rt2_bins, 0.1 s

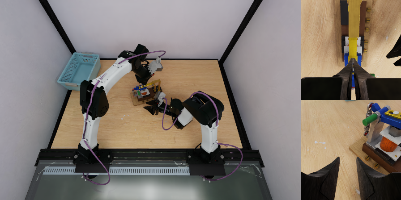R 289 20 85, 39 92 -3, 92 -39 -3, 30. L 405 24 154, 16 -46 -87, -94 -33 0, 0. Camera -119 -3 849, 50 0 -86, 0 -100 0

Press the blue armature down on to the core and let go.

0 128 128 128 128 128 128 169 128 128 128 128 128 128 255
